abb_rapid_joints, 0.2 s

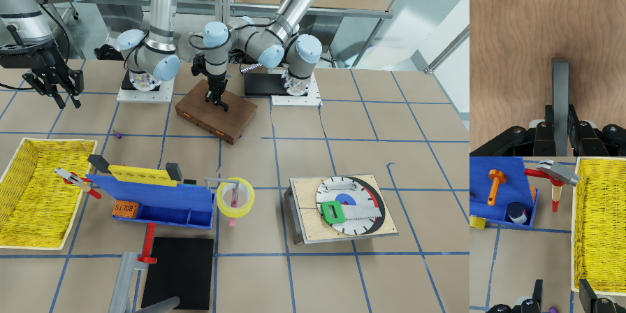R joints 55 -116 120 -111 -77 -38, 420 -427 314, 34 3 -94, 9 -100 0, 39. L joints -137 -92 -129 -49 90 76, 188 -19 91, 0 -1 -100, -84 54 0, 15. Camera 860 13 813, -48 5 -87, 1 100 5
T_ROB_R: MoveAbsJ [55.4,-115.7,119.6,-110.8,-77.0,-38.3], vmax, fine, tool0;
T_ROB_R: g_MoveTo 39.3;
T_ROB_L: MoveAbsJ [-136.9,-92.4,-128.8,-48.6,90.2,75.5], vmax, fine, tool0;
T_ROB_L: g_MoveTo 15.2;

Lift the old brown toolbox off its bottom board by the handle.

T_ROB_R: g_MoveTo 38.8;
T_ROB_L: MoveAbsJ [-136.9,-92.9,-129.0,-48.0,90.2,75.6], vmax, fine, tool0;
T_ROB_L: g_MoveTo 0.0;
